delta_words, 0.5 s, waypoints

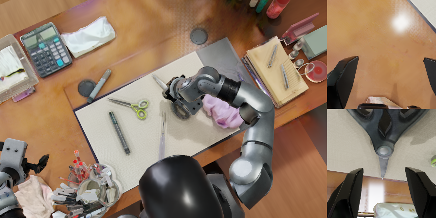R 21 896 245, -28 92 27, -71 -1 -70, 46. L -364 835 37, 14 83 54, 97 -1 -24, 73. Camera 944, 0 98 19, 100 0 0

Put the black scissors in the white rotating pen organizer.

R right 1 down 36 near 1 tipaway 0 open 1 L right 0 open 1
